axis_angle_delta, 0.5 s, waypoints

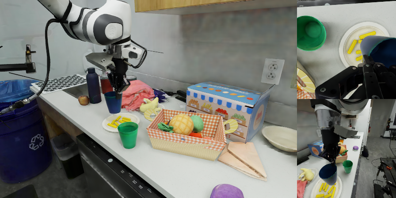R 553 227 171, -1 16 -99, 1 99 16, 3. Camera 189 -360 432, 62 68 -38, 73 -68 -3

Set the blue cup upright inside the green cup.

position: -4.3 -14.3 1.3; rotation: -0.02 -0.07 -1.00 9.0; gripper: 0.0
